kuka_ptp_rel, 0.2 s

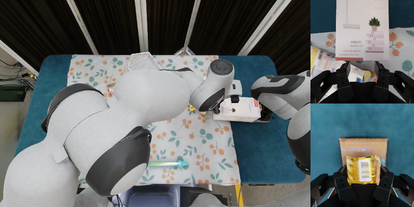R joints -18 24 -12 -129 13 151 6, 463 -518 31, 0 3 -100, -100 1 0, 61. L joints -32 38 -17 -101 0 148 0, 462 -287 78, 0 -26 -97, -100 0 0, 50. Camera 151 -12 834, 37 2 -93, 6 -100 1

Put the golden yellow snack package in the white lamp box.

R: PTP_REL {A1 0.06, A2 -0.06, A3 0.00, A4 -0.08, A5 -0.01, A6 0.00, A7 0.06}
R: GRIP(60.4)
L: GRIP(49.6)
